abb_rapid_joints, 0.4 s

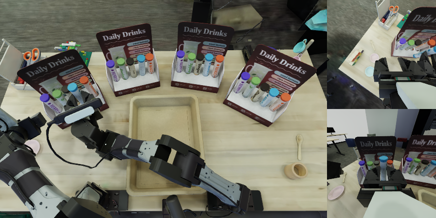R joints 70 139 103 32 42 2, 359 335 181, 89 46 -5, 46 -89 0, 25. L joints 52 63 58 -42 14 15, 235 479 208, 59 37 -71, 53 -85 0, 50. Camera -13 3 844, 43 1 -90, 0 -100 -2
T_ROB_R: MoveAbsJ [69.7,139.0,102.9,32.2,42.0,2.2], vmax, fine, tool0;
T_ROB_R: g_MoveTo 25.1;
T_ROB_L: MoveAbsJ [52.1,63.4,57.8,-41.7,13.9,15.1], vmax, fine, tool0;
T_ROB_L: g_MoveTo 49.5;

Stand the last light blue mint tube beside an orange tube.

T_ROB_R: MoveAbsJ [67.9,147.4,111.6,37.4,41.9,-0.4], vmax, fine, tool0;
T_ROB_R: g_MoveTo 10.0;
T_ROB_L: g_MoveTo 50.3;
